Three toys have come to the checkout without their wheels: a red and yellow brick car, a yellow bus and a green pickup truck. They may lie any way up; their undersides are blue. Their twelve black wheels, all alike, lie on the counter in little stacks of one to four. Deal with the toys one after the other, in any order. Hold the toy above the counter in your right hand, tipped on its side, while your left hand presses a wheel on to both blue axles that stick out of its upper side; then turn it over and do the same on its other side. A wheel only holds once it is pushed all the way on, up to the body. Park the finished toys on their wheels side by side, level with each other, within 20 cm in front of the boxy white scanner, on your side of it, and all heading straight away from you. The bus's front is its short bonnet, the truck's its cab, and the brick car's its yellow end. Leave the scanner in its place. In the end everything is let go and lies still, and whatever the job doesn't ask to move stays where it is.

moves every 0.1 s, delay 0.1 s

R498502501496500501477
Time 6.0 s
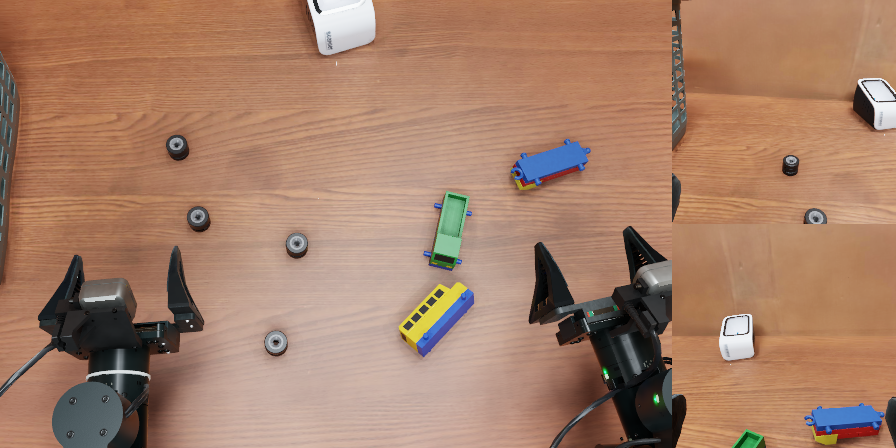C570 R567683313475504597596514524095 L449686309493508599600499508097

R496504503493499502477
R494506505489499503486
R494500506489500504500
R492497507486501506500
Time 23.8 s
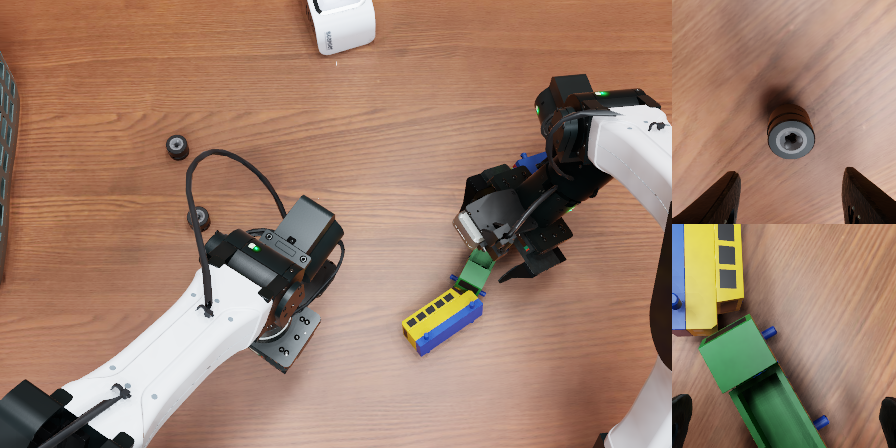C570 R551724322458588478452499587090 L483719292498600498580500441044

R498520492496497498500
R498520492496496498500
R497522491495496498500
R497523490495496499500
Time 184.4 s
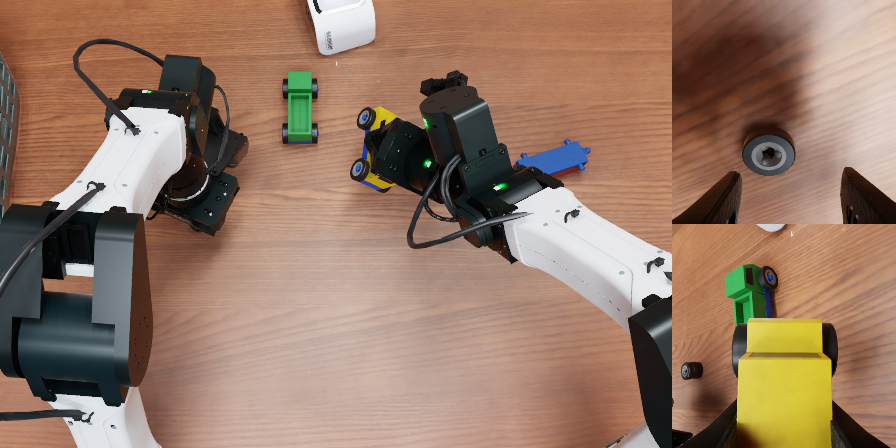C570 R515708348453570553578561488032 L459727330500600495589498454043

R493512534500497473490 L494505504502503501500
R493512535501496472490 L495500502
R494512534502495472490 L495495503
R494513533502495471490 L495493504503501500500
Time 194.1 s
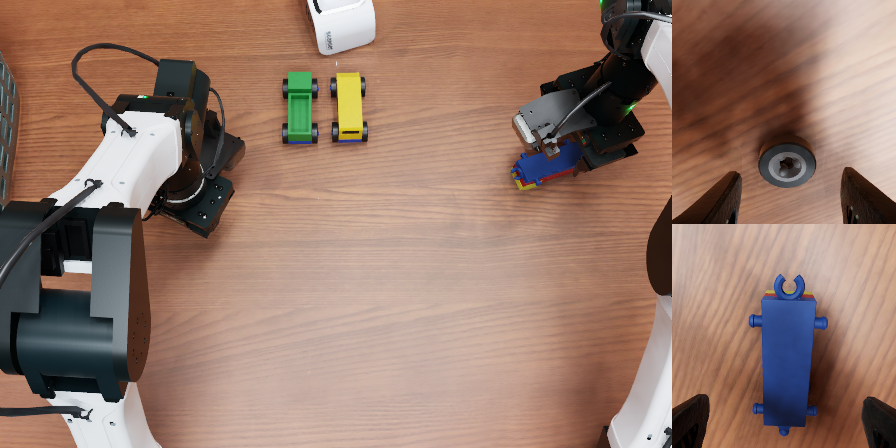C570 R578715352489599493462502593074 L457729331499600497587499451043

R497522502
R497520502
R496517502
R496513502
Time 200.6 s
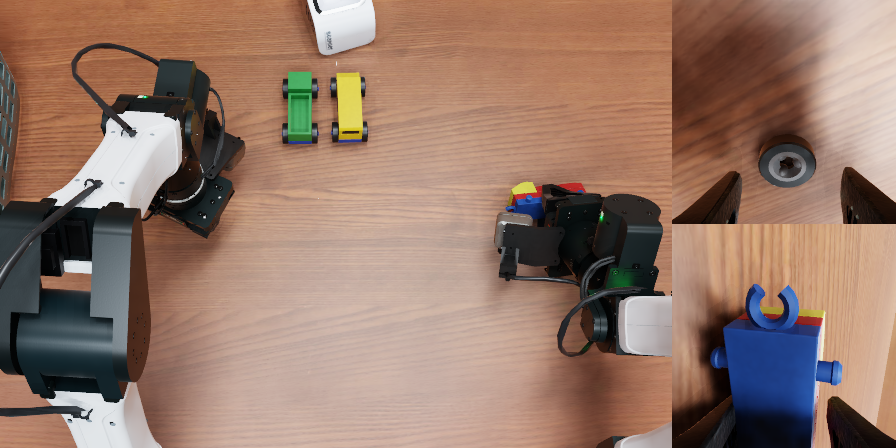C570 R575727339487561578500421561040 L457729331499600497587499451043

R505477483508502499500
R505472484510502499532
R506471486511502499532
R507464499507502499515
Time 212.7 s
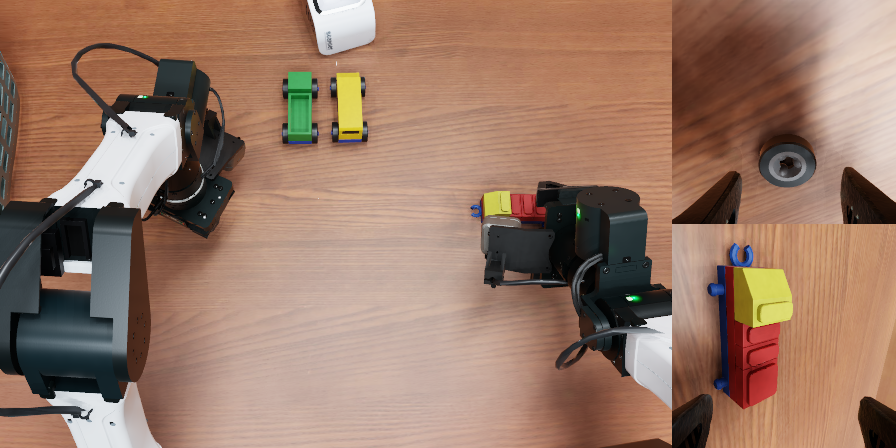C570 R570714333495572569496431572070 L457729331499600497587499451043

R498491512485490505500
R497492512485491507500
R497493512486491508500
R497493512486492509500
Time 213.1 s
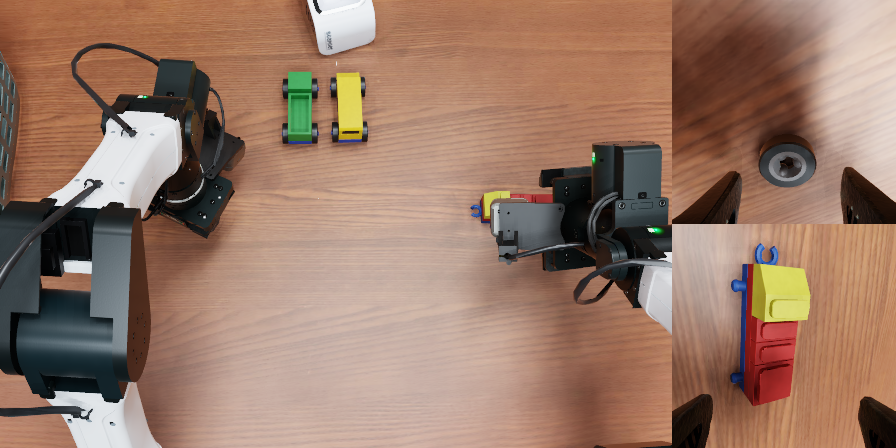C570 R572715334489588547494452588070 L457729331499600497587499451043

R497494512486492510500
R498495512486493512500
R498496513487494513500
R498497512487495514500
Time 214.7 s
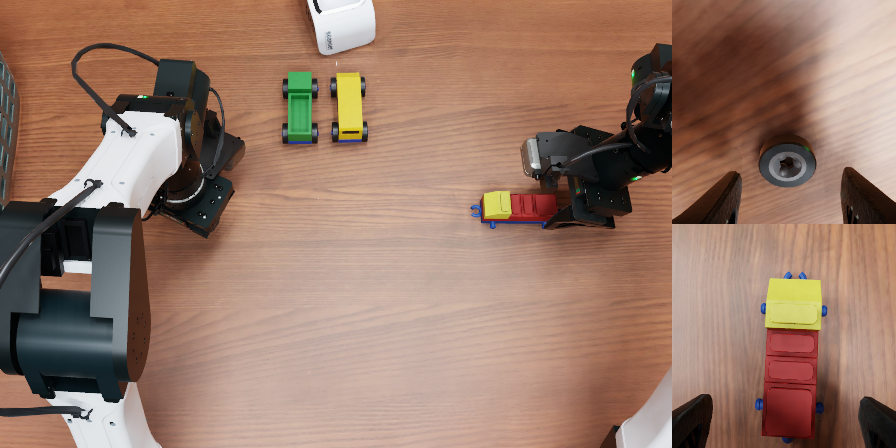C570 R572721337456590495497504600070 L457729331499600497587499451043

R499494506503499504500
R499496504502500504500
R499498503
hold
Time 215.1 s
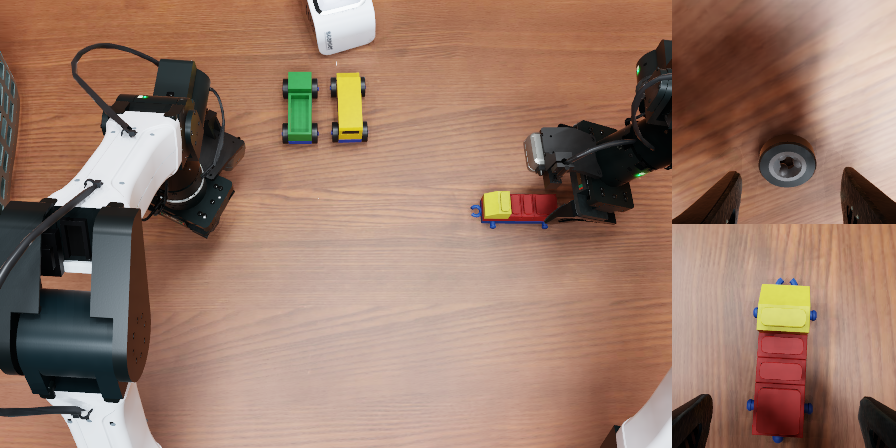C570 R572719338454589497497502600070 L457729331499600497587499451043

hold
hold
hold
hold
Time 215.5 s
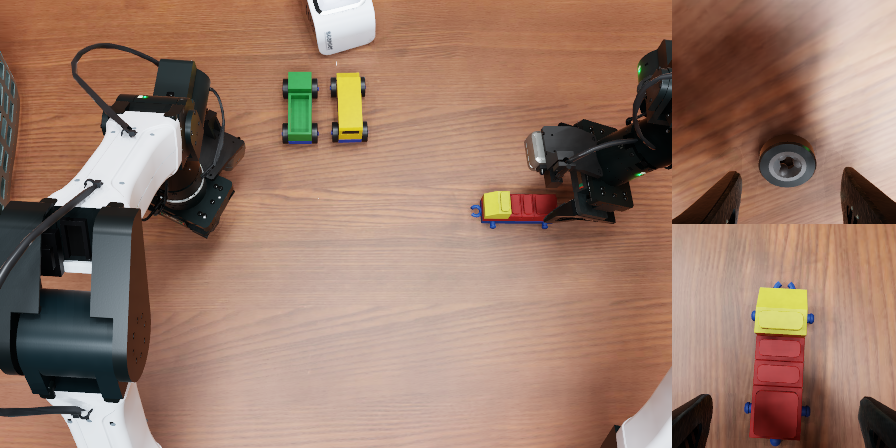C570 R571719338452588497497502600070 L457729331499600497587499451043

R496506499 L500504500500500500495
R492512499500502499500 L499507501500500500495
R487519497 L499508500500500500494
R485522492498503500500 L499510499
R483521490497503500500 L499511497
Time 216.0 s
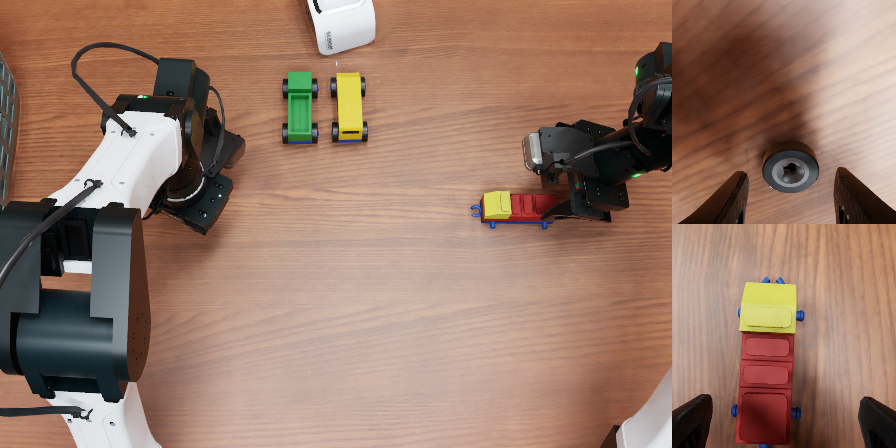C570 R570723340453588500498498600070 L458729332499600499587500451036

R485518490497503500500 L499512495
R486515491497503500500 L499513494497500500500
R488513492497502500488 L499512493497500500500
R488512492497502501488 L499512493497500500500
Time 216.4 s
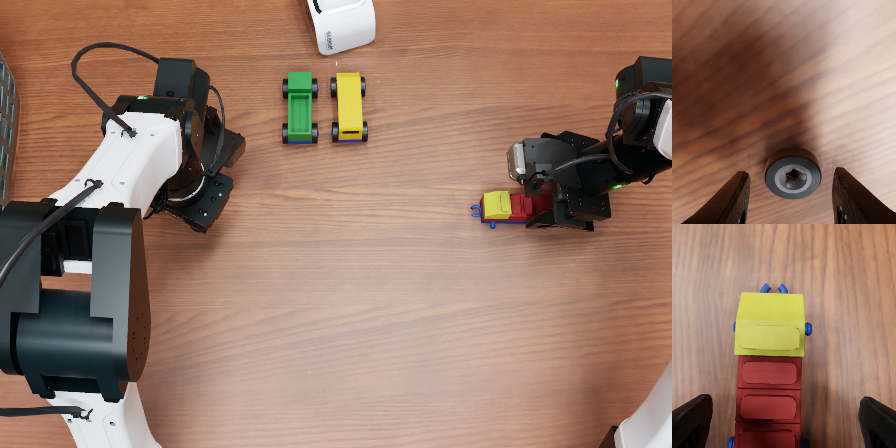C570 R568727339453588501500498600068 L458729333499600500587501451036

R489512492498502501492 L499511494497500500500
R489513491497502501500 L498510494497500500500
R489512490497502500500 L498510495497500500500
R490509492497501500500 L499509495497500500500
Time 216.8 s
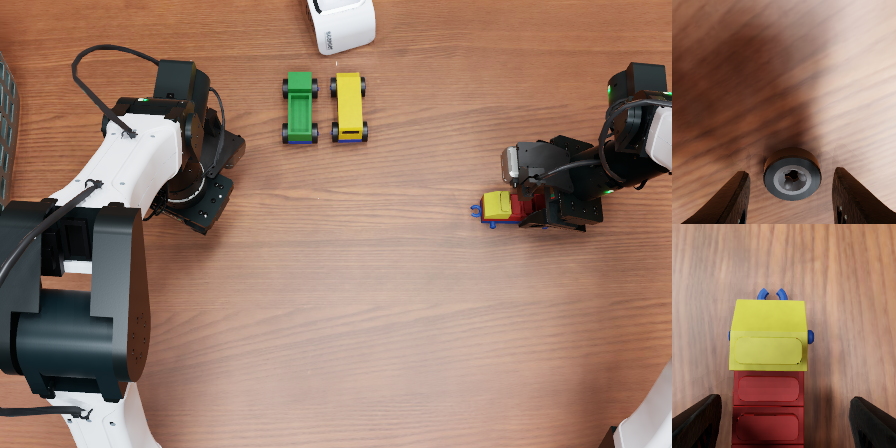C570 R566729339453588503501497600061 L457730332499600499587500451036

R491507491497501500500 L499507496
R493506492 L500504498
R494506492
R494505493
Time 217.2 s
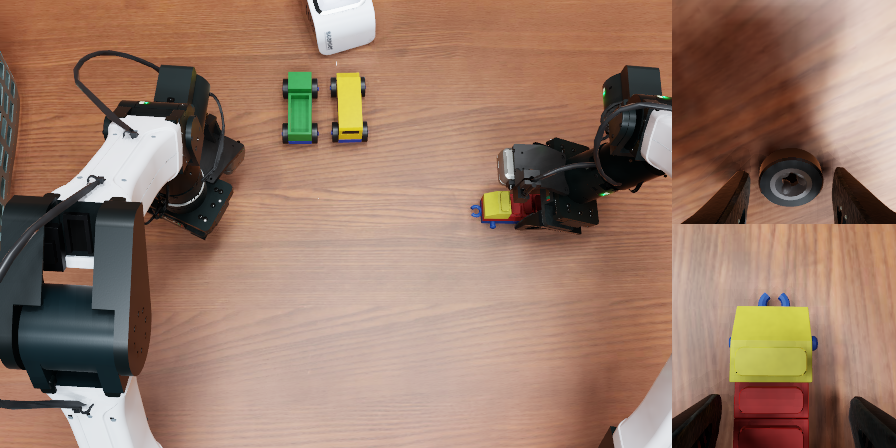C570 R566730338453588503502498600061 L457732331499600497587499452036

R494505493
R495504495
R498502497
hold
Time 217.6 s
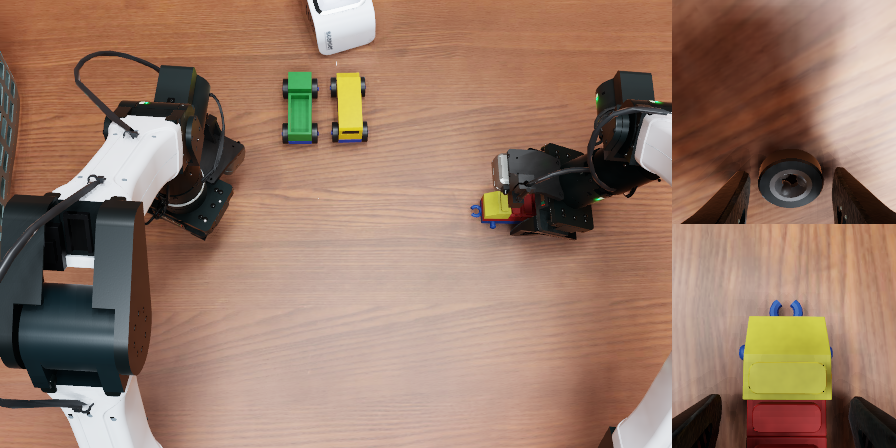C570 R564731337453588501502500600061 L457732331499600497587499451036

hold
hold
hold
R500499500500500500460 L500500500500500500495
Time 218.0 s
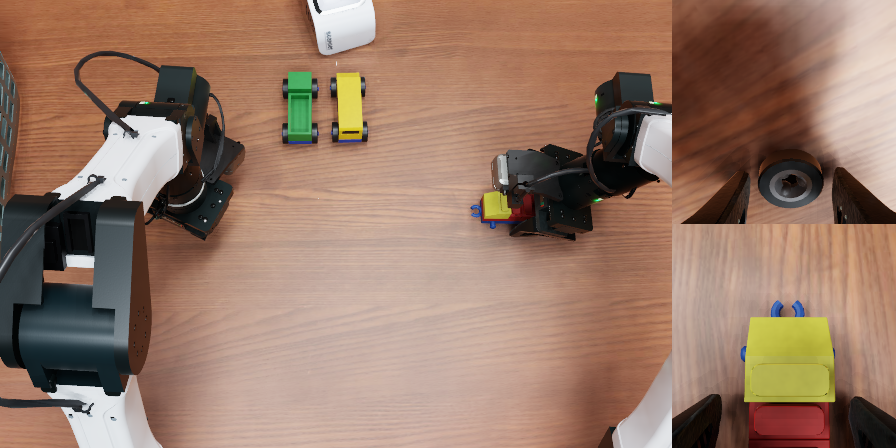C570 R564731337453588501502500600061 L457732331499600497587499451036

R500499500500500500460 L500500500500500500495
R500499500500500500460 L500500500500500500494
R500499500500500500470 L500500500500500500494
R500499500500500500470 L500500500500500500494
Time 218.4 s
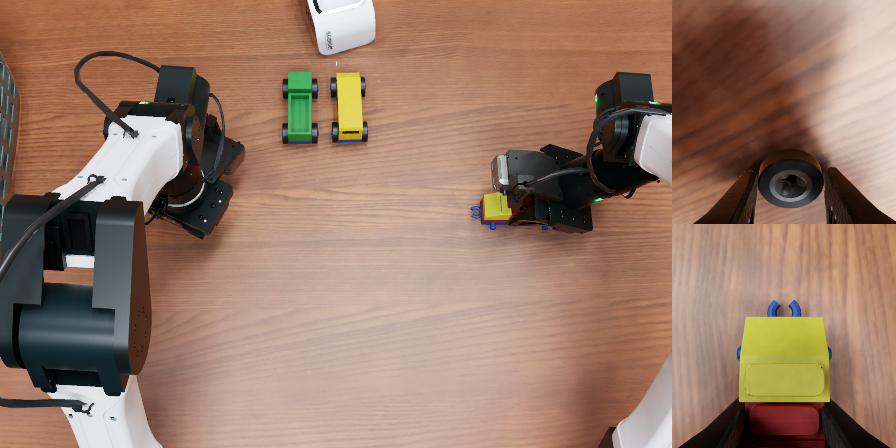C570 R564731337453588501502500600032 L457732331499600497587499451028

R500499500500500500470 L500500500500500500494
L500500500500500500495
L500500500500500500495
R500492500 L500500500500500500507
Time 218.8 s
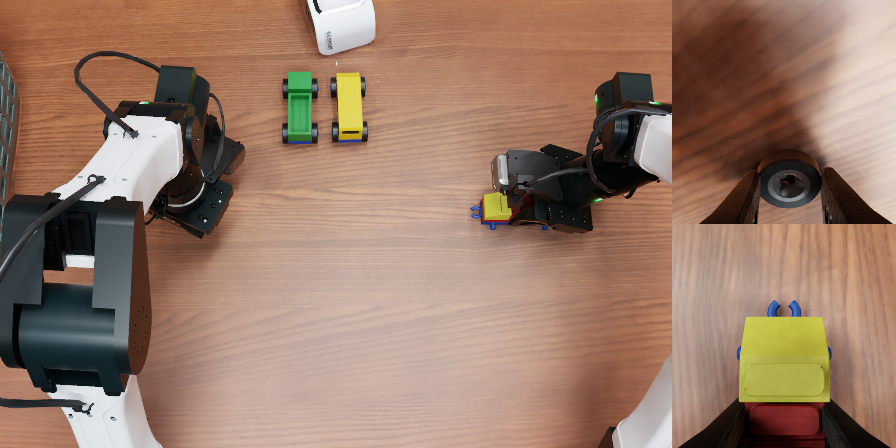C570 R564731337453588501502500600032 L457732331499600497587499451027

R500485501
R494473502506497499490
R489462506513495498490
R482459506520492498490
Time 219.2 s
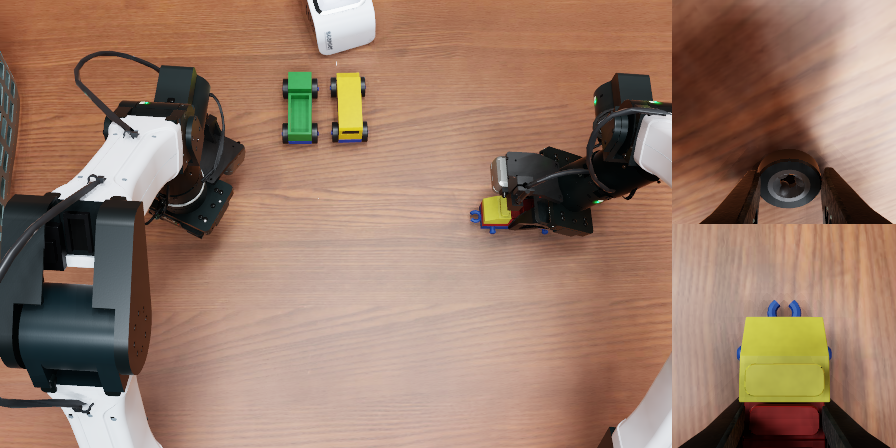C570 R562727336453588502500498600032 L457732331499600497587499451027

R479466502522490498490
R477475498521489498490
R476479496521488497490
R476480497522488497490
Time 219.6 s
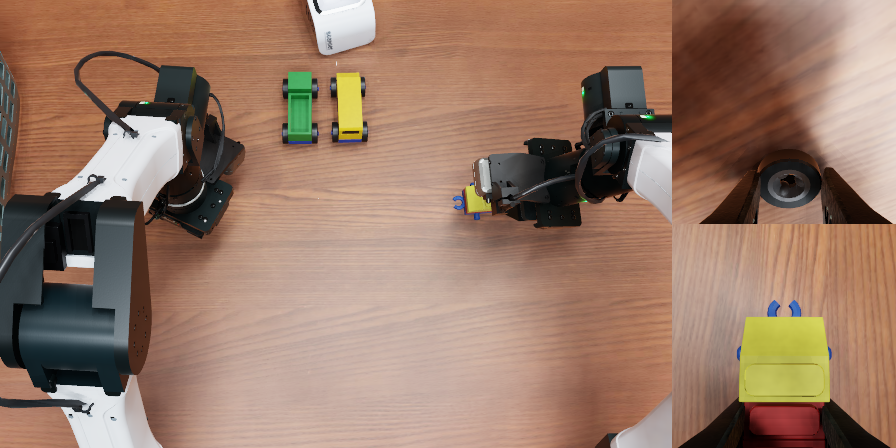C570 R554717336452586517490475596032 L457732331499600497587499451027

R476481497522488498490
R475483496522489498490
R475486496522489499490
R474487496522489499490
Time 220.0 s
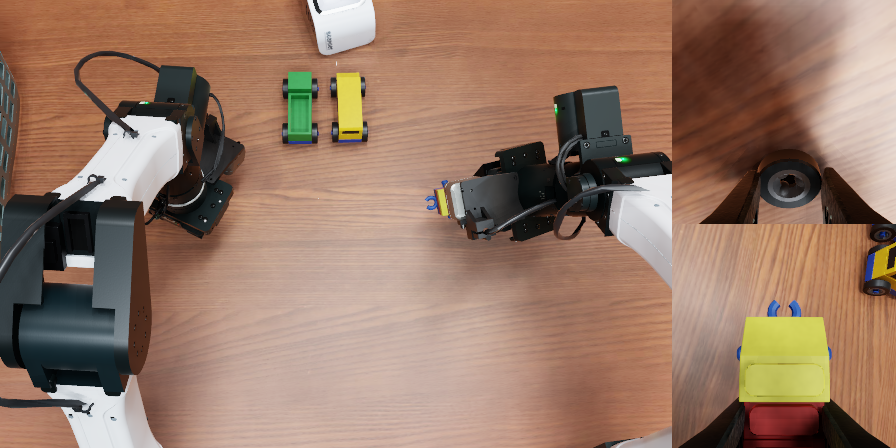C570 R545713336449581530480454587032 L457732331499600497587499451027

R474489496522490500490
R473490496522490500490
R473492495521490501490
R472493496521491501490
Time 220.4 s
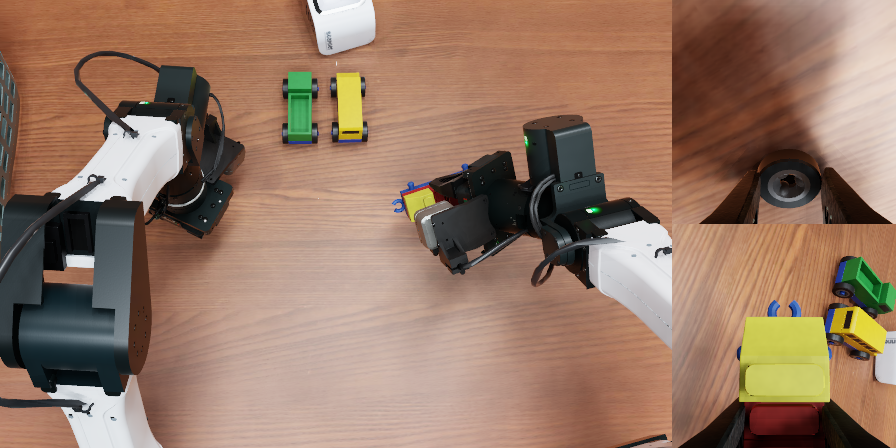C570 R533709335441568544471431567032 L457732331499600497587499451027

R472494495521491501490
R472494495521492502490
R472495496521492503490
R472497496521492503490
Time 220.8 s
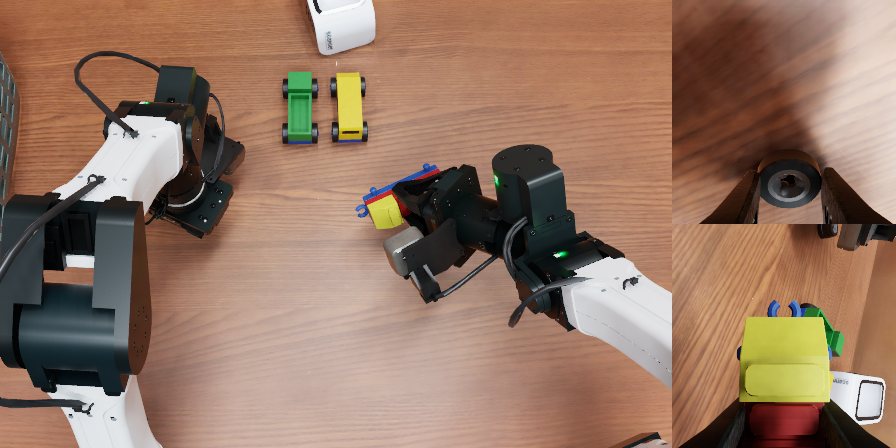C570 R521704334431550552471415543032 L457732331499600497587499451027

R472503496519493503490
R473508495517493503490
R473508496517494503490
R475508497515495503490
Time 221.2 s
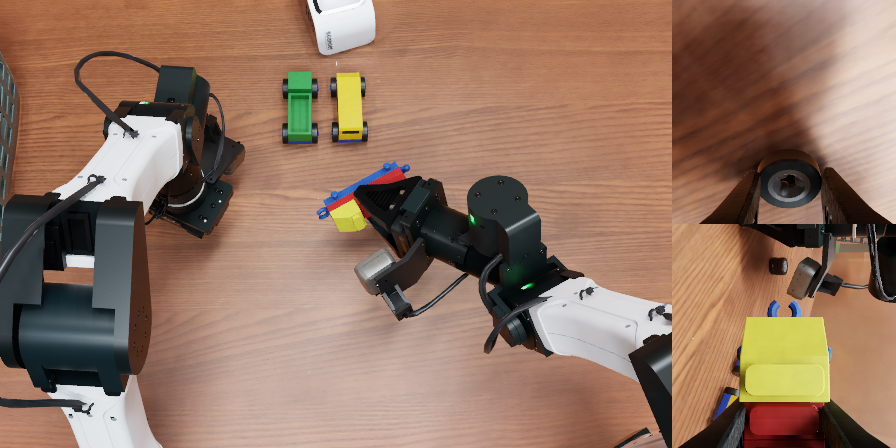C570 R509701332421530554476404517032 L457732331499600497587499451027

R478508498514496503490
R485507500510497502490 L500492507503500500500
R490507501508499501490 L501484515507500500500
R495504503505500500490 L505471508505502499500
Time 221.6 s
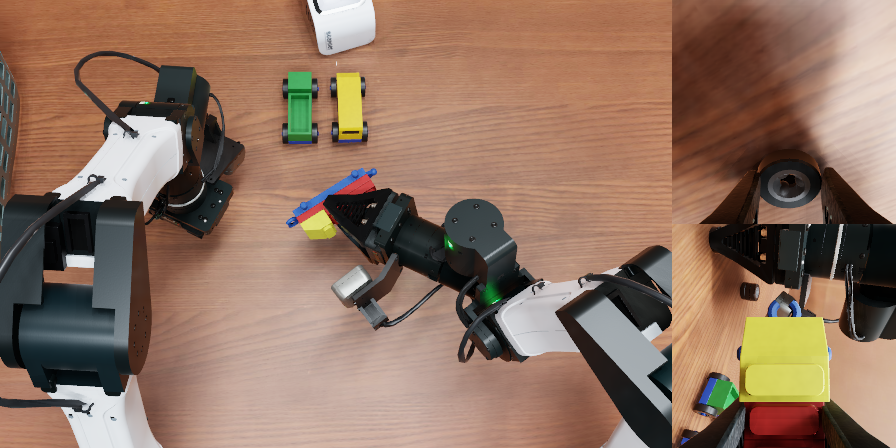C570 R502702331416519551481402504032 L457732331499600497587499451027

R498504504503501499490 L510458501503504498500
R500502505502502499490 L513452497502505497500
R501501505503502499490 L518446503506507495500
R501500505503502499490 L526445506508509493500
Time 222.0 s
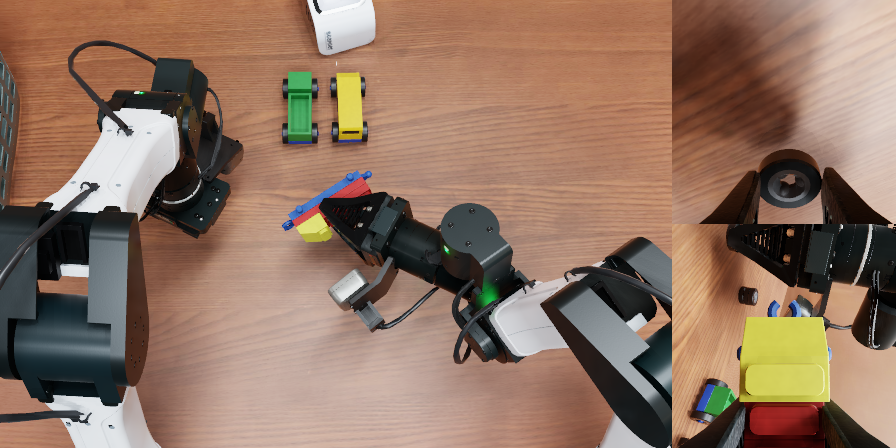C570 R501702330416517551481402503032 L458723328499600493586497449027

R501501505502502499490 L530445505509511492500
R501501505 L526454505509509493500
R500500504 L526454503508509493500
R500498504 L527452500507509492500
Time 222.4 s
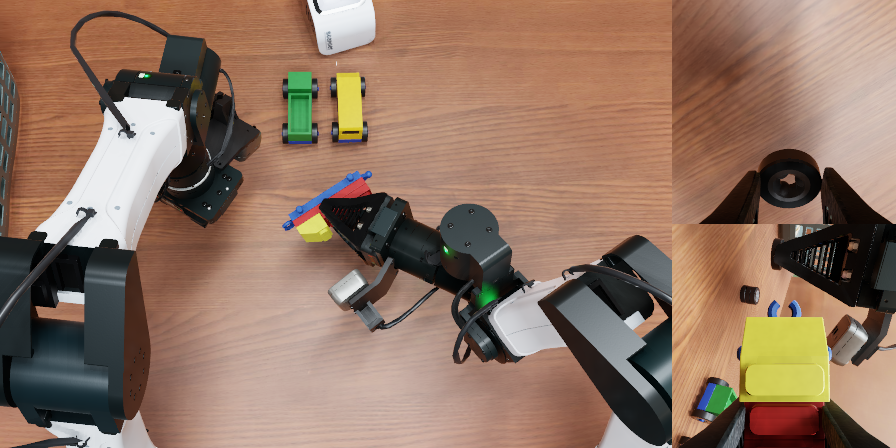C570 R501703330416518551480402502032 L464713329503600496581496442027

R500497503 L530446500508511491500
R499497502 L526452502509509492500
R499497502 L530455501509510491500
R499497502 L535457496507511491500
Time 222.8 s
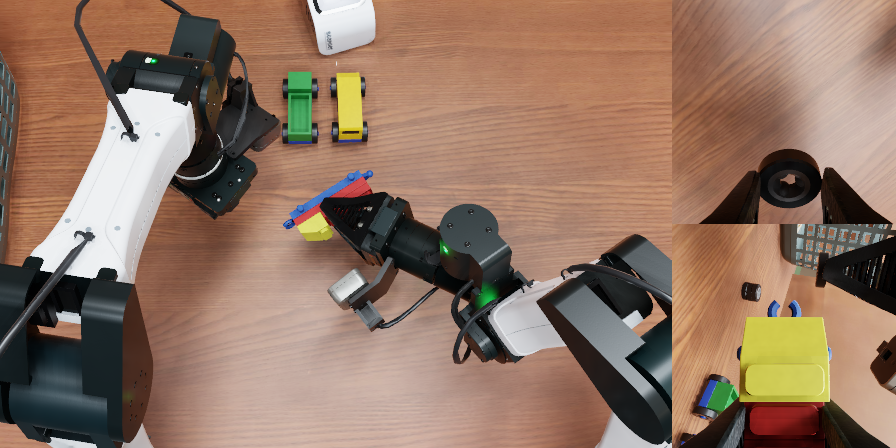C570 R501703331416518552480402502032 L470703329507600499576494435027

R499498501 L539455494507512490500
L533459496507510491500
L531471496507508491500
L530483495506507492500
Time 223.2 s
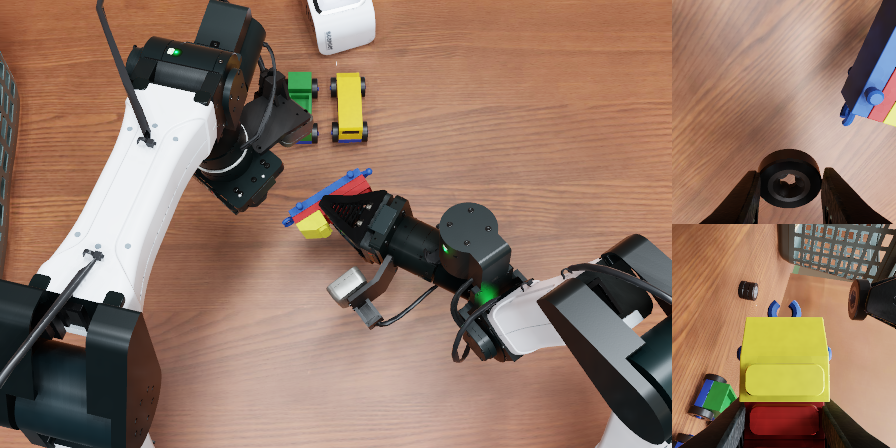C570 R501703331416517552480402501032 L479696328513599501569492428027

L530488493505507493500
L527491492504506493500
L522492490503505494500
L517491491502503495500
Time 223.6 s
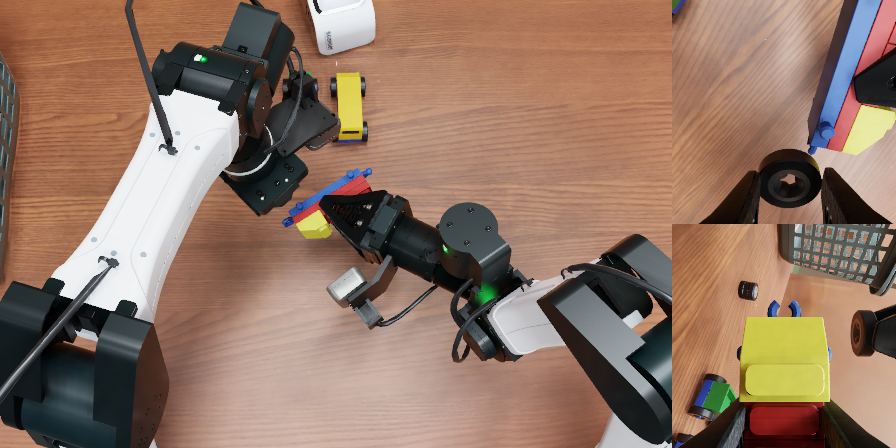C570 R501703331416517552480402501032 L486697328516599502564491423027

L514492492502502495500
L511494494502501496500
L510496493502501496500
L510496493502501496500
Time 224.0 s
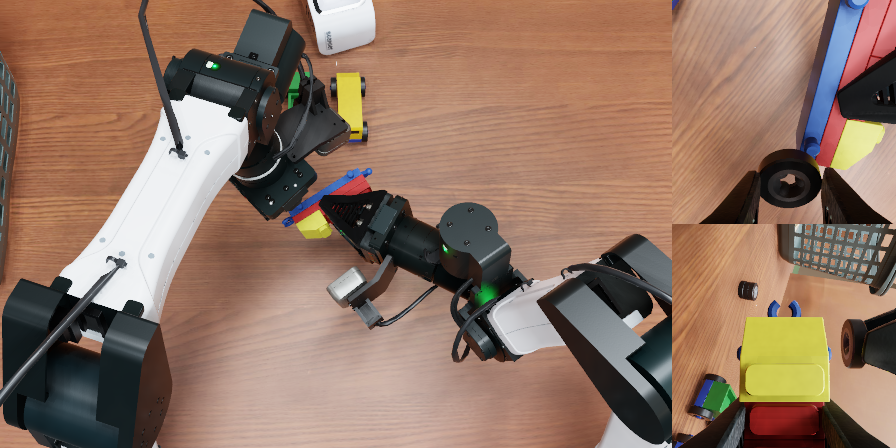C570 R501703331416517552480402501032 L488698328517598503562491422027

L510497493502501496500
L510494493502501496500
L509491493501500496500
L508490493501500497500
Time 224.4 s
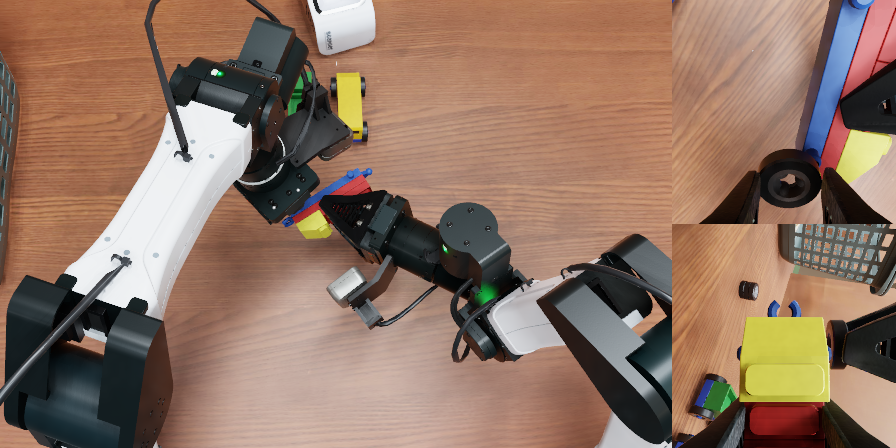C570 R501703331416517552480402501032 L488700328518598503562491422027

L508490493501500497500
L508490493501501497500
L508490493501501497500
L506490494501500497500
L503493497
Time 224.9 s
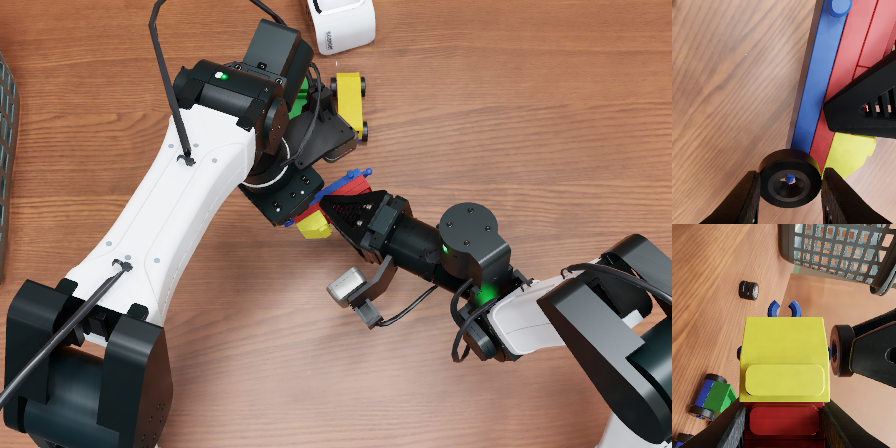C570 R501703331416517552480402501032 L490699327519598504561491421027

L501496498
hold
hold
hold
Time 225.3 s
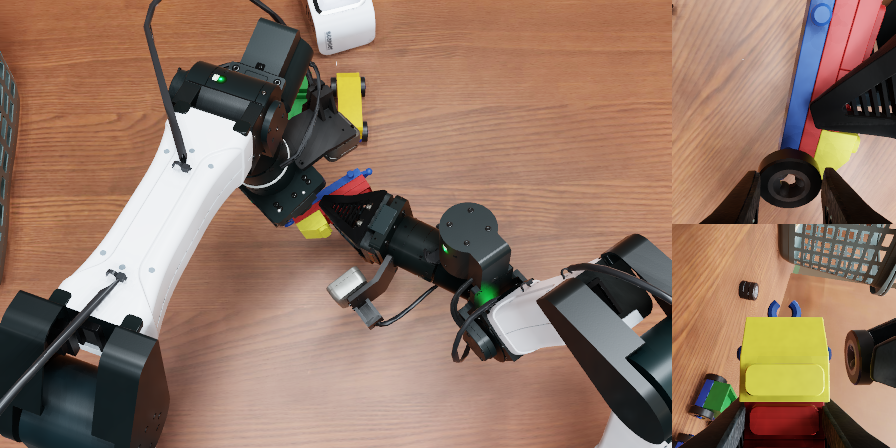C570 R501703331416517552480402501032 L490698327520598504562490422027

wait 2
L500503500
L501504500499500500500
L501508500498500500500
L501511501497500500500
L501511501497500501500
L501513502496500501500
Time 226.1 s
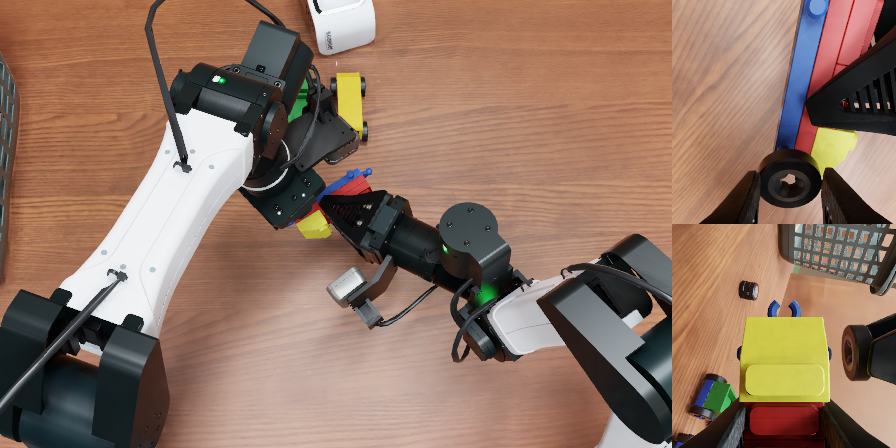C570 R501703331416517552480402501032 L491698326521598503562489422027

L501516502495500501500
L502516502495500501500
L502517502495500501500
L502516502495500501500
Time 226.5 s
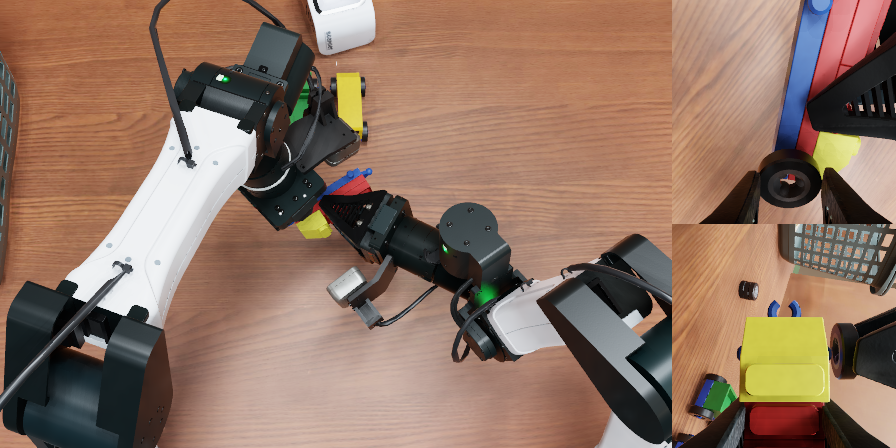C570 R501703331416517552480402501032 L491700326520598501562488422027

L502518502495500501500
L502517502495500501500
L502516502496500501500
R500498500 L502515502496500501500
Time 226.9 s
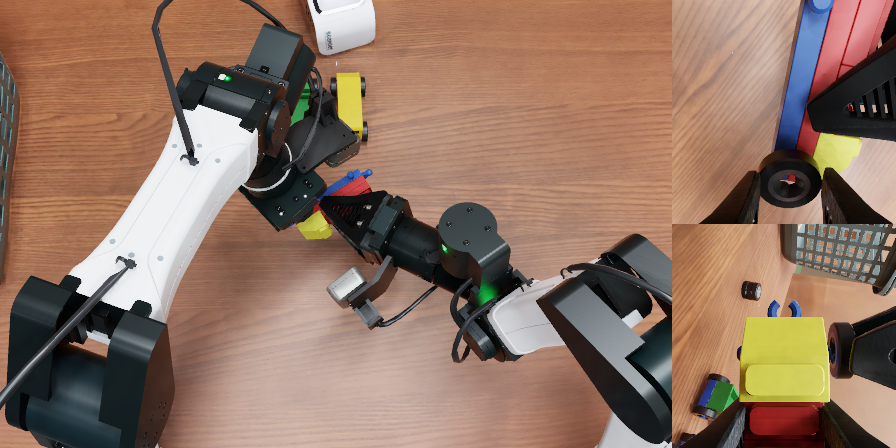C570 R501703331417518552480402502032 L491701326520598500562487422027

R500498500 L502515502496500501500
R500498500 L502515502496500501500
R500498500 L502515502496500501500
R500496500 L502513502496500500500
R500495501 L502512502497500500500
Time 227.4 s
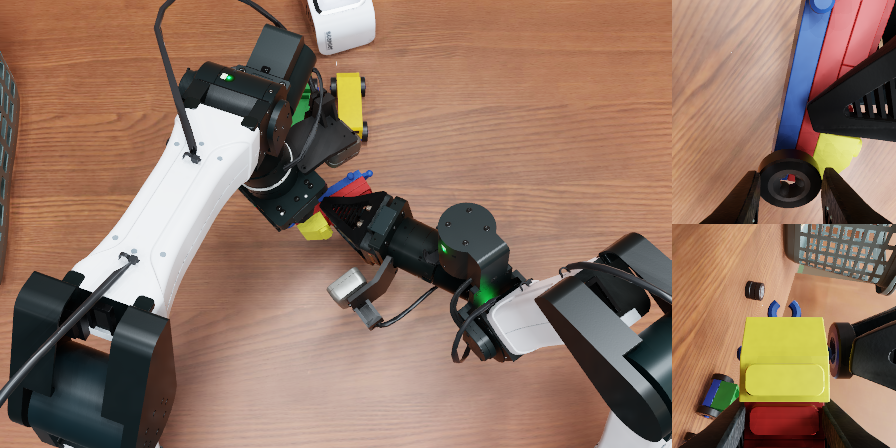C570 R501704331417519552479402503032 L491702326520598499562487422027

R500495501 L502512502497500500500
R500495500 L500507502
R499495500 L499502502498501500500
R499495500 L498493503500501500500
R499496500 L497484504502501500500
R500498500 L498489504
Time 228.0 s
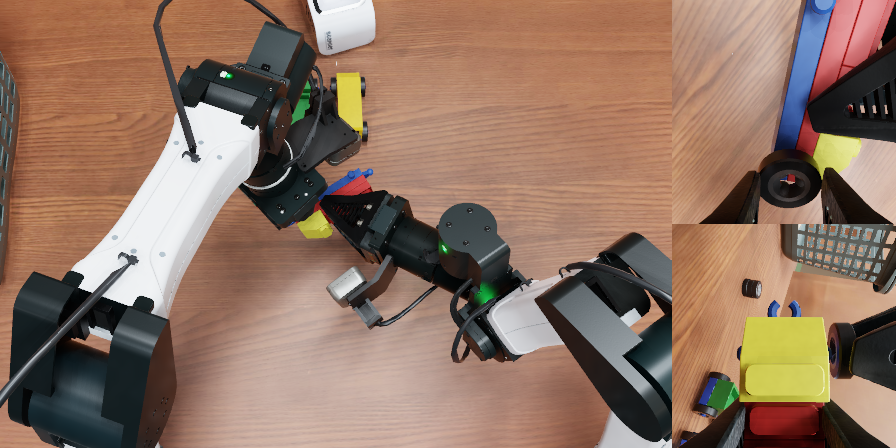C570 R501703332417518553480402501032 L491700326520598499562487422027

L499494505503501499500
R500502500 L499496505504501499500
R500502500 L499496503503501500500
R500502500 L499496503503501500500
L498496503
L498496504
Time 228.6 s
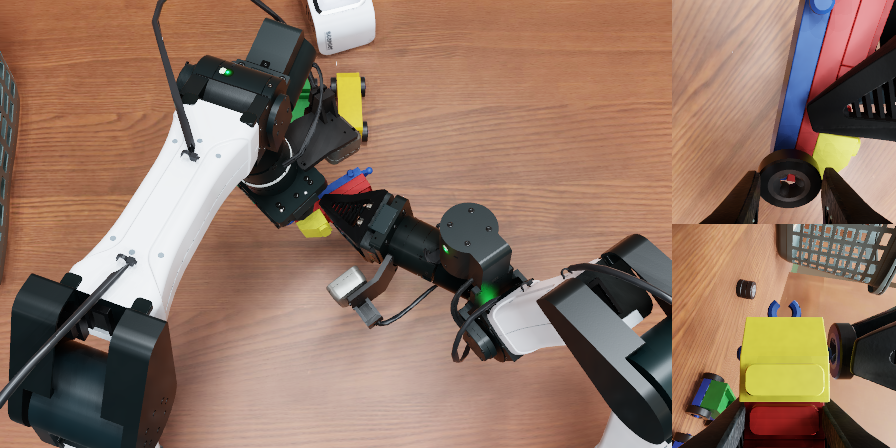C570 R501702331416517552481402501032 L491700326520598499562487422027

L498497503
R500503500 L499497502
R501503500 L499498501
R501504500 L499499501
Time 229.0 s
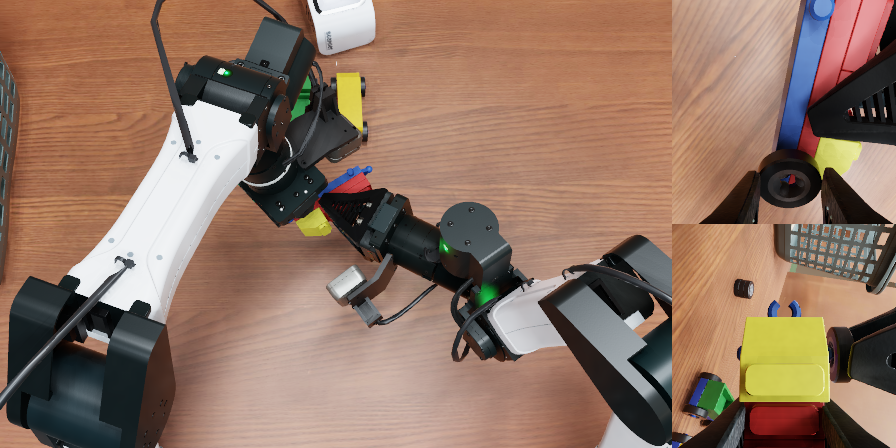C570 R501702332416516552481402500032 L491699326521598500561488422027

R501504500 L498499501
R501504500
R501503500
R501503500
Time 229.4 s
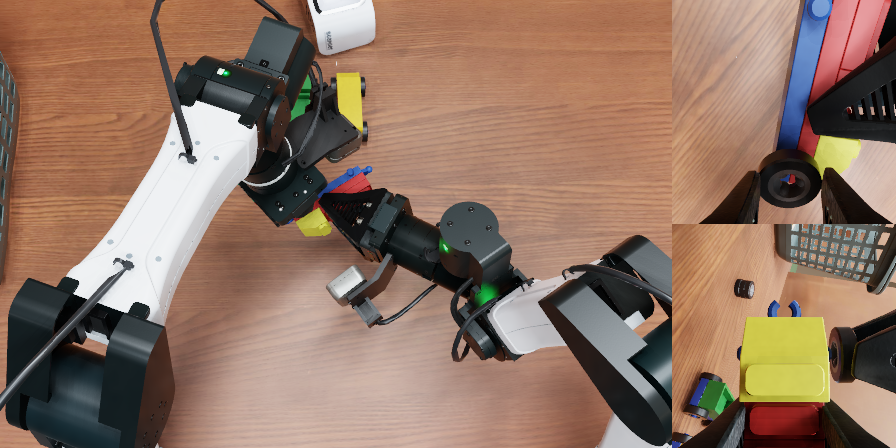C570 R501702332416517552481402501032 L491699326520598501561488421027

R501503500
R501503500
R501503500
R501503500
R500502500
R500502499
R500502499
R500502500
R501502500
R500502500
R500502499
R500502500
R500502500 L501500500
R500502500 L501501501
R500502500 L501503501
R500502500 L501505500499500500500
R500502499 L501508499497500500500
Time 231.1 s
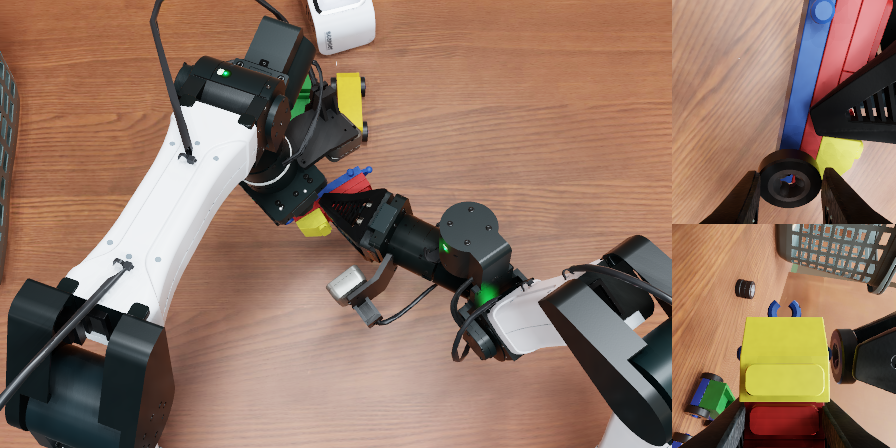C570 R501702332416517552481402501032 L491699327520598502561489421027

L501510499496500500500
L501510500496500500500
L502513500495500500500
L503515499494500500500
L503518499493500500500
L503516500494500500500
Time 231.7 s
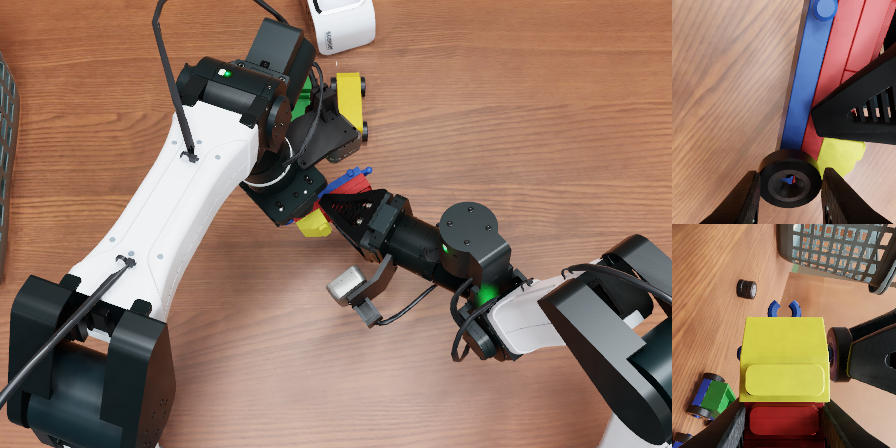C570 R501702332417517552481402501032 L491700327520598501561488421027

L503513500495500500500
L503511500496500500500
L503510500496500499500
L503510500496500499500
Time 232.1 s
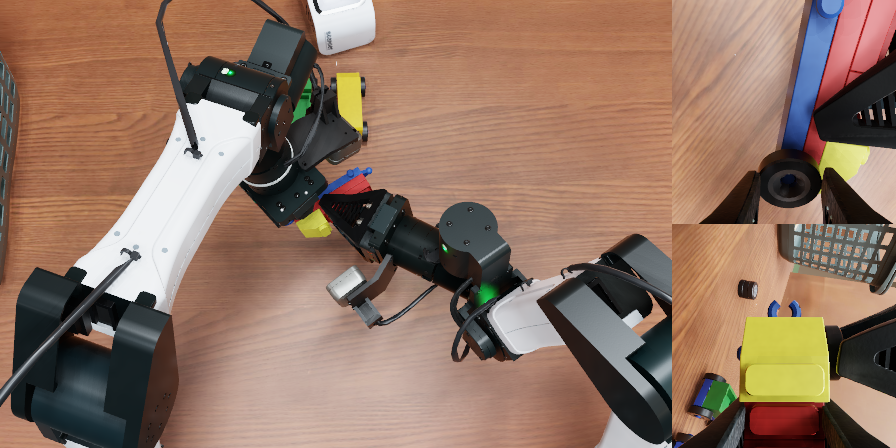C570 R501703332417517552481402501032 L491701327519598499561487421027

L503510500496500499500
L502508500497500500500
R500498500 L501504500
R500496501 L501503500
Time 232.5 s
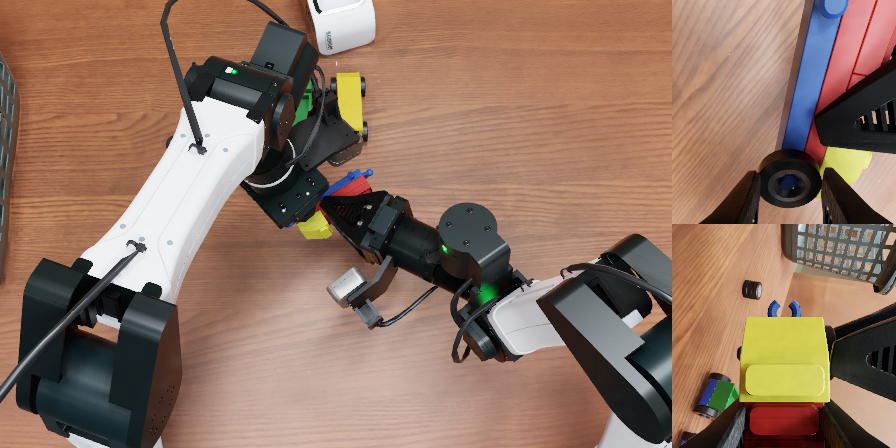C570 R501704331417519552480402502032 L491703326520598497561485422027

R499496501 L501502501
R499496501
R499495501
R499495501
